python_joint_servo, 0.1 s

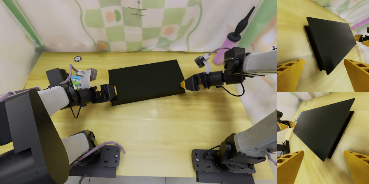R joints -9 98 45 -27 -52 -33, 303 -141 61, 23 77 -60, 57 -60 -55, 94. L joints 26 70 21 -18 50 15, 240 209 65, 56 -57 -60, -19 -80 58, 93. Camera -57 53 576, 51 3 -86, 4 -100 -1
right.servo_j([-0.154, 1.717, 0.794, -0.469, -0.911, -0.578])
right.gripper.move(0.094)
left.servo_j([0.457, 1.227, 0.363, -0.313, 0.869, 0.259])
left.gripper.move(0.093)

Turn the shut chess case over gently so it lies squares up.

right.servo_j([-0.166, 1.755, 0.783, -0.455, -0.961, -0.631])
left.servo_j([0.438, 1.237, 0.321, -0.282, 0.913, 0.243])
left.gripper.move(0.094)
